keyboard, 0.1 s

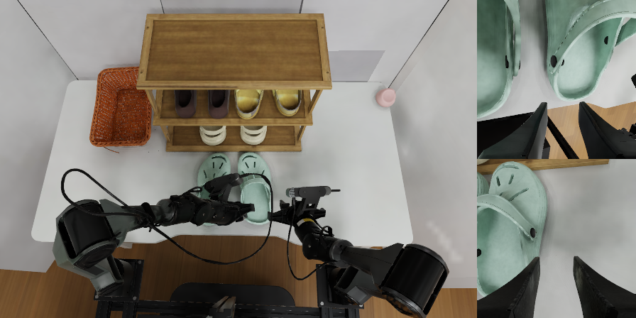R 137 941 232, -22 76 61, 97 20 11, 32. L -10 937 197, 46 88 9, 88 -47 10, 33. Camera 1021, -1 93 37, 100 1 0

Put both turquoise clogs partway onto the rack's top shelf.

R> a3 r1 s2 i1 l1 L> a9 f1 i4 q1
